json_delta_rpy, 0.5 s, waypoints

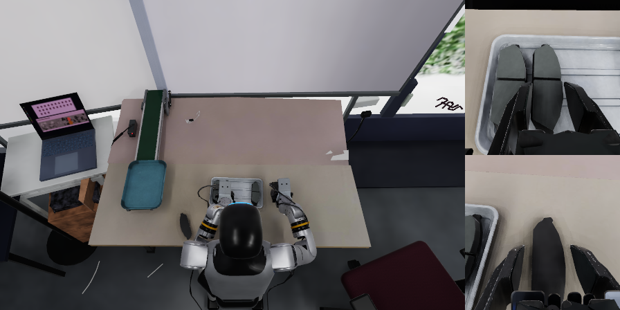R 345 -185 27, 75 6 -66, 7 -100 0, 53. L 332 50 26, 75 -3 -66, -3 -100 1, 36. Camera -193 7 1189, 53 1 -85, 2 -100 -1

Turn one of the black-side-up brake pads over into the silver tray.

{"right": {"position": {"x": 1.7, "y": -1.0, "z": -11.7}, "rotation": {"roll": -0.2, "pitch": 1.0, "yaw": -0.1}, "grip": 0.30}, "left": {"position": {"x": -2.3, "y": 1.2, "z": 2.7}, "rotation": {"roll": 0.5, "pitch": 0.6, "yaw": 0.0}, "grip": 0.47}}
